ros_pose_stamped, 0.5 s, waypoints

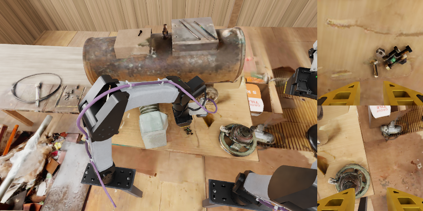R 254 -350 297, 43 -10 -90, -20 -98 1, 29. L 259 -34 55, 8 -13 -99, -96 -28 -4, 20. Camera -90 -20 694, 54 14 -83, 14 -99 -7
right_pose: {position: {x: 0.2543, y: -0.3500, z: 0.2969}, orientation: {x: 0.969, y: -0.097, z: 0.225, w: 0.027}}
right_gripper: {position: 0.0292}
left_pose: {position: {x: 0.2590, y: -0.0339, z: 0.0555}, orientation: {x: 0.798, y: -0.598, z: 0.073, w: 0.029}}
left_gripper: {position: 0.0200}

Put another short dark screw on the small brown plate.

right_pose: {position: {x: 0.2542, y: -0.3498, z: 0.2972}, orientation: {x: 0.969, y: -0.097, z: 0.224, w: 0.027}}
right_gripper: {position: 0.0290}
left_pose: {position: {x: 0.2532, y: -0.0279, z: 0.0195}, orientation: {x: 0.783, y: -0.621, z: 0.023, w: 0.019}}
left_gripper: {position: 0.0192}
